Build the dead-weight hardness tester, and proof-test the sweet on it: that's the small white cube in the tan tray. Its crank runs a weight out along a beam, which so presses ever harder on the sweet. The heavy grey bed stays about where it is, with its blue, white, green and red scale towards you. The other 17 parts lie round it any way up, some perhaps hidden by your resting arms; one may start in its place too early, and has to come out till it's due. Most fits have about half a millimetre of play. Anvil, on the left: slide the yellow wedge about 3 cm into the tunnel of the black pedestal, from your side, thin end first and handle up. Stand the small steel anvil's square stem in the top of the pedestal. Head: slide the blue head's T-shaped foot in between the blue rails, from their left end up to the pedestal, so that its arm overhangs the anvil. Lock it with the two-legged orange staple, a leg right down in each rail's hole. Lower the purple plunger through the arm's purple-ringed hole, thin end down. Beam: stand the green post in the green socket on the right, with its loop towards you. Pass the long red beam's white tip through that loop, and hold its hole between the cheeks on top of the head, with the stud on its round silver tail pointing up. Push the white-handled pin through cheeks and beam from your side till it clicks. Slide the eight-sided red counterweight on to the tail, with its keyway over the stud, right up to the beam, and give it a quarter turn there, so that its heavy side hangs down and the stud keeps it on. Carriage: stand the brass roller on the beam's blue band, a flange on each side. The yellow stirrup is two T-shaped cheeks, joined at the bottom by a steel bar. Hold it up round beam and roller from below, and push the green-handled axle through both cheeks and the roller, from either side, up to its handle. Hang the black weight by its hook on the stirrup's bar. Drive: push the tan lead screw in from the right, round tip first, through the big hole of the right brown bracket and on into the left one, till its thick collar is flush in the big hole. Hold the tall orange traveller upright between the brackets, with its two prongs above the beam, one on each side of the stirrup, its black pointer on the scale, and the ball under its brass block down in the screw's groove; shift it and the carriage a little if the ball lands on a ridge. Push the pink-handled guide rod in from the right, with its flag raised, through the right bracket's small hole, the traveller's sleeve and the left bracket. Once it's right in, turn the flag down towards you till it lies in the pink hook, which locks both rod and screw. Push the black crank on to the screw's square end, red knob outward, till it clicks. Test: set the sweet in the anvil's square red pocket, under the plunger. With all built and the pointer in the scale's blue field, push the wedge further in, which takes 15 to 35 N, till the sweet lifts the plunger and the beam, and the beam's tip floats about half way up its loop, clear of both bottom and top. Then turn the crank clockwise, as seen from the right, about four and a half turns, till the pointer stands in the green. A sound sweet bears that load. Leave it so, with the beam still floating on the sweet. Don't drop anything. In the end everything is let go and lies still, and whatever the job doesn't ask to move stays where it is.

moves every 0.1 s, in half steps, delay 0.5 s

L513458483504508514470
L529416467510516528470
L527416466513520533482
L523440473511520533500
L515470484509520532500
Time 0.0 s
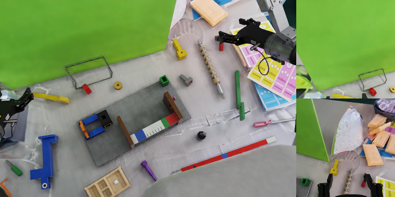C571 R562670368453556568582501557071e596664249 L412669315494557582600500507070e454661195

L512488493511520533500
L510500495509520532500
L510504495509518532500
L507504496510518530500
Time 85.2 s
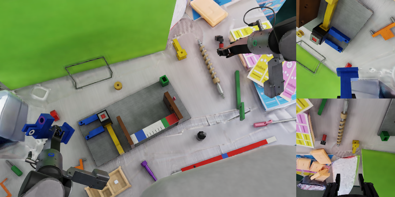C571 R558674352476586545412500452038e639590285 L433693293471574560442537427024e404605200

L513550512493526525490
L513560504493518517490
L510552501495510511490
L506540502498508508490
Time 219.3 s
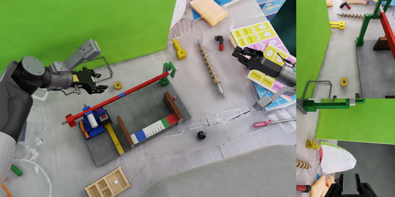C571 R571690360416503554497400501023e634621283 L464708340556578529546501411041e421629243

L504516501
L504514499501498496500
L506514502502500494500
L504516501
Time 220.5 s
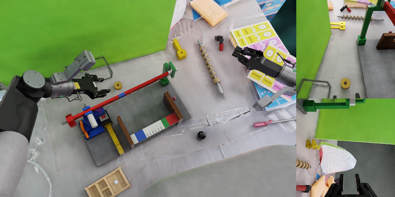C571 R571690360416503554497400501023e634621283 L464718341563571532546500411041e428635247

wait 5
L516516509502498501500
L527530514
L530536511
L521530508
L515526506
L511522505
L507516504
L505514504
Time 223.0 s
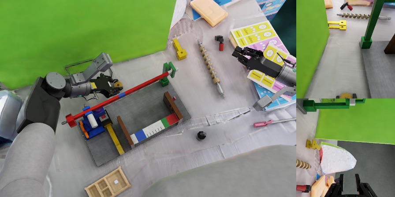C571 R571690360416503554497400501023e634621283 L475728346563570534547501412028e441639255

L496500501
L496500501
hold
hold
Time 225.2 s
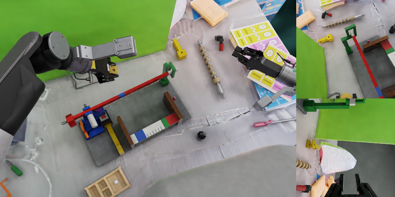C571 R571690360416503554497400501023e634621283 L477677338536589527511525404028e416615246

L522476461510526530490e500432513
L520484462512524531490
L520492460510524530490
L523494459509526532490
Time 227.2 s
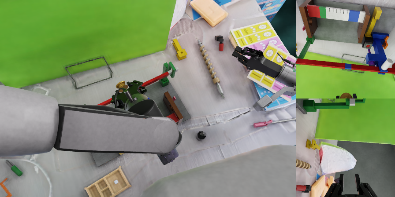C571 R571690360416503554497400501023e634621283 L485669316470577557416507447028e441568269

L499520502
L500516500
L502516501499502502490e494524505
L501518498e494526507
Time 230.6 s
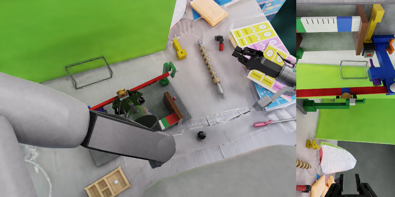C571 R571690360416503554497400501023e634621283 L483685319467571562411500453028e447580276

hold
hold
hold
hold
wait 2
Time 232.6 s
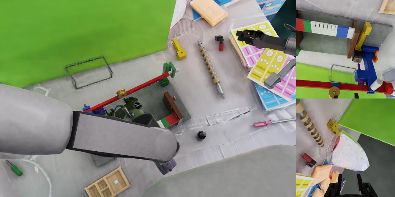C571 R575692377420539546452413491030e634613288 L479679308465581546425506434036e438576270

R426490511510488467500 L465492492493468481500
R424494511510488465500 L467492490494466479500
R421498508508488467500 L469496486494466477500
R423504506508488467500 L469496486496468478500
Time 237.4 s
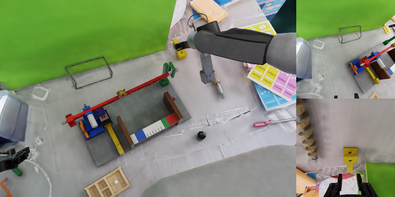C571 R532718382481586546408500461030e599620310 L419674276524582552596473498036e417594166

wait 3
R494520513
R487536521
R491542516
R497538512
R499532510
R502526509
R501520504
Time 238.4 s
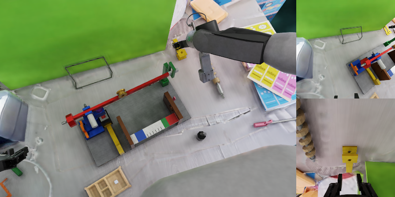C571 R530721385480586547408500461030e596621311 L419674277524582553596473498036e417594166

R503516505
R503516505
R503518505
R501518502
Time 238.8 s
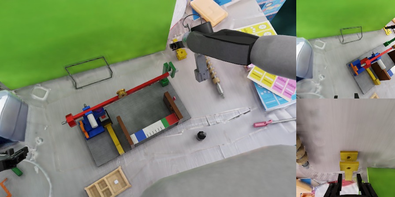C571 R529726387480586547408500461030e590624311 L419674277524582553596473498036e417594166

R501516502
R504512501500498500471
R506508500500498500471
R507506498499500498483
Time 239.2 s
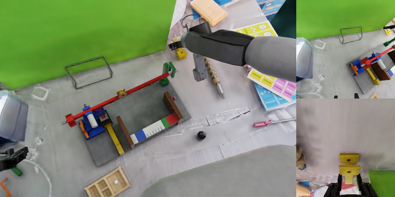C571 R528729389480586547408500461030e587625311 L419674277524582553596473498036e417594166

R509506498499502498486
R509506498499500498486
R509506498499500498486
R509506498
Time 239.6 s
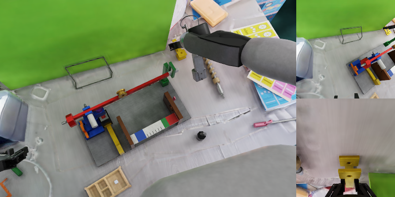C571 R527730389479586547408499460016e585626310 L419674277524582553596473498036e417594166

R507506498
R507506496
R507506496
R507506496
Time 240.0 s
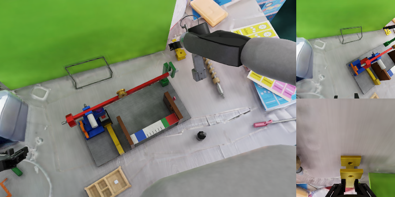C571 R527730389479586546408499460016e585626310 L419674277524582553596473498036e417594166

R507506496
R507506496
R507506496
R507506498
R507506498
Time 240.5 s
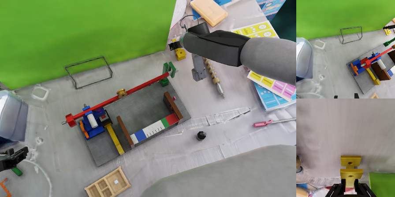C571 R527730389480586546408500461016e586625311 L419674277524582553596473498036e417594166

R507482498
R507458498
R503424505497502510490
R500406508493504517490
R511390512487508523490
R511380512483510530490
R516372517482512532490
R516372515483512530490e551442496
R514372515483512530490e545444495
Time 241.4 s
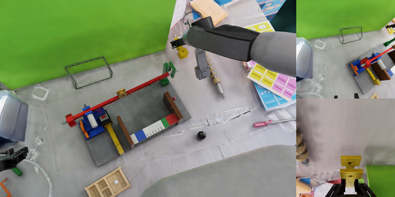C571 R529719387477588542408494462016e593620311 L419674277524582553596473498036e417594166

R517372513483510530490
R516382509483512530490
R517390507483514530490
R515410498481514528490
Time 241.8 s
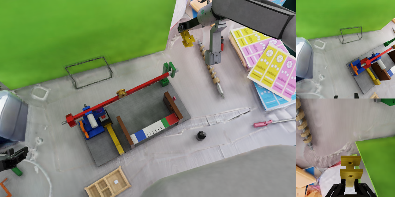C571 R532697387461587530409468472016e605611311 L419674277524582553596473498036e417594166

R512422493481516528490
R509442484481516528490
R507454475482518526490
R504474464480518525490
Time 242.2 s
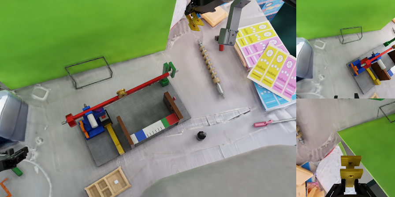C571 R534674386444581520417446486016e613604309 L419674277524582553596473498036e417594166

R502488457480518525490
R503496455478520525490
R502496452478520525490e540492464
R500498452479520523490e538492463
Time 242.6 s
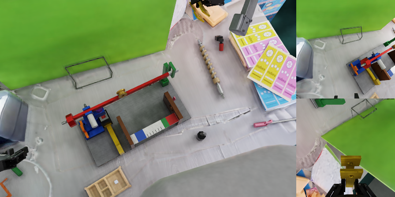C571 R535662382431571516429430505016e620602304 L419674277524582553596473498036e417594166

R500496452477520520490
R494496450477520522490
R490500449477520520490
R484504447478522518490
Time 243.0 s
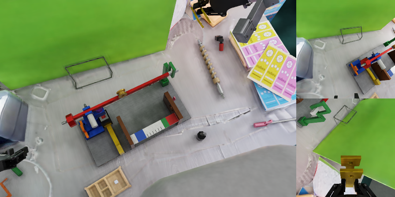C571 R535659373420558516446420526016e628602297 L419674277524582553596473498036e417594166

R479504446478524518490
R473506442476524518490
R471506441475524515490
R470504441475524515490
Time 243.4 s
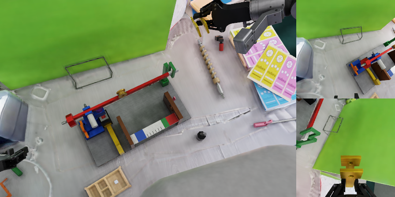C571 R533658363415548520465419547016e635601290 L419674277524582553596473498036e417594166

R468504440476524516490
R468506440475524513490
R466506438475522515490
R466504440476522516490
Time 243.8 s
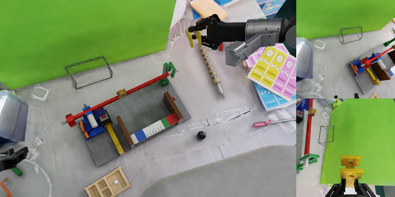C571 R528659352413541529486425565016e639600284 L419674277524582553596473498036e417594166

R466508440475524513490
R463516441475524513490
R461524441475522515490
R464542446473522513490
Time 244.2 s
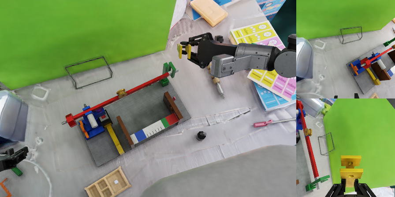C571 R522659341415536538508438578016e641600281 L419674277524582553596473498036e417594166

R465552450474520511490
R473536463482512505490
R476540470484510504490
R476552476483516508490
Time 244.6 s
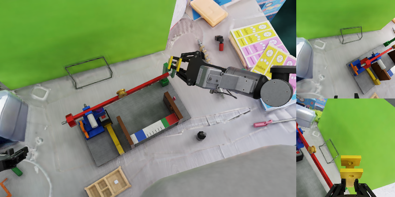C571 R515662331420535548530454584016e639603284 L419674277524582553596473498036e417594166

R475560472482514505490
R477562472480512503490
R477564479482514505490
R475568478482516505490
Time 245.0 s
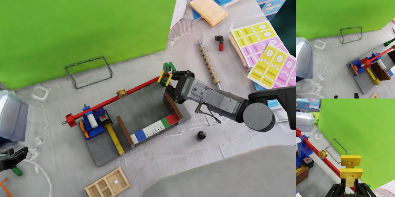C571 R510670325424538553543469585016e634611289 L419674277524582553596473498036e417594166

R482546482487510502490
R482544484489508503490
R481556488486514504490
R475568480482514503490
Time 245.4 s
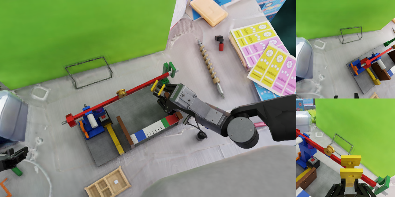C571 R506683320429542556554482582016e627621292 L419674277524582553596473498036e417594166

R481542486489508503490
R474536505493506502490
R462546522494508500490
R458544523496506501490
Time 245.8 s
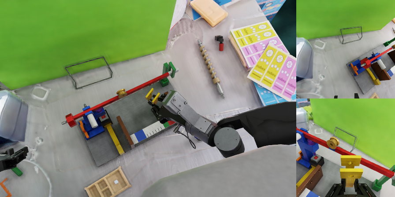C571 R503694317433547557562492578016e620629293 L419674277524582553596473498036e417594166

R455530524498510501490
R457520525499516502490
R461510518501514502490
R469506507500518500490
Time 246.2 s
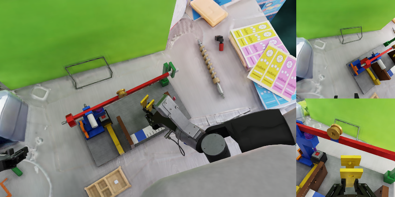C571 R498704317436551558566499575016e612637293 L419674277524582553596473498036e417594166

R472500504500524500490
R468496497499520502490
R480498496499510502490
R485498500500510500490
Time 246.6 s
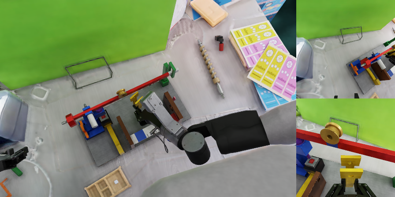C571 R490709321441551562573500569016e602644292 L419674277524582553596473498036e417594166

R488500505501514498490
R482498499500512500490
R484498499500512500490
R485498502500512500490e475524472
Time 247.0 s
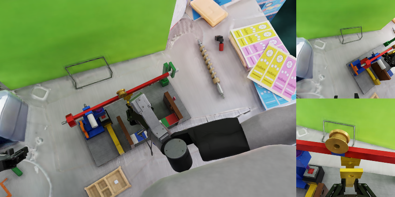C571 R486709321449551569581500559016e593649290 L419674277524582553596473498036e417594166

R485498502499510502490e480524469
R494502500499506502490
hold
hold
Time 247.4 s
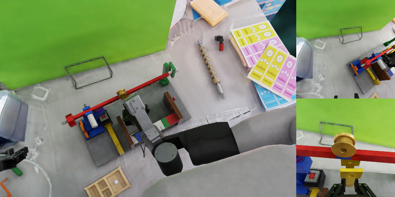C571 R484710321457551574586499551016e588652287 L419674277524582553596473498036e417594166

hold
hold
hold
hold
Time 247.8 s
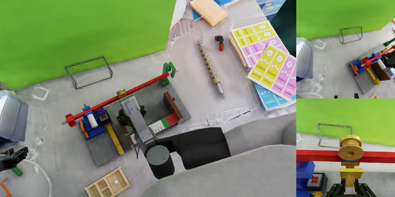C571 R482710321459551576588500547016e585655284 L419674277524582553596473498036e417594166

hold
R500492500
R499486498501502498490
R496482499
R494482498e505510483
R498486501e511512478
R502494494
R501494496
R501492498
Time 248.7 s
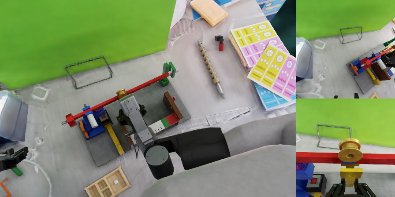C571 R482708321461551577589499546016e585655283 L419674277524582553596473498036e417594166

R502496501e506506485
Re506508485
R501504496
hold
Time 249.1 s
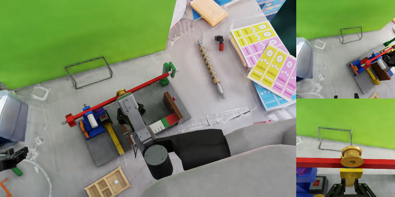C571 R481705321460551577589499546016e586657281 L419674277524582553596473498036e417594166

hold
hold
hold
R500496500
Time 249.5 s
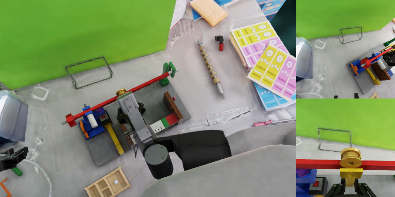C571 R482705321461551577589499546016e587657280 L419674277524582553596473498036e417594166

R500492500
R499488502
R501488502e507508483
R501484502e509510478
R503488497
R499484498
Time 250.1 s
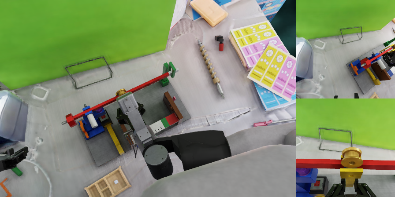C571 R481704321460551576588499547016e587658279 L419674277524582553596473498036e417594166

R500484500
R502484501e506508481
R501482502e507510475
R501494496
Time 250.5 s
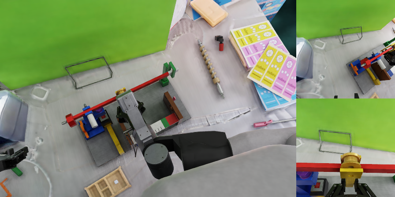C571 R482701321460551576588499547016e588659277 L419674277524582553596473498036e417594166

R499498498
hold
hold
L485526495491490502495
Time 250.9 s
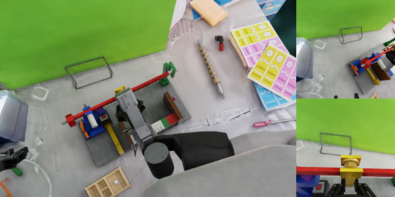C571 R482698322460551577589499546016e588659275 L419674277524582553596473498036e417594166

L467552490484480506495
L478544489486488504500
L480544490485488502500
L468556488480480504500
L478544489484486504500
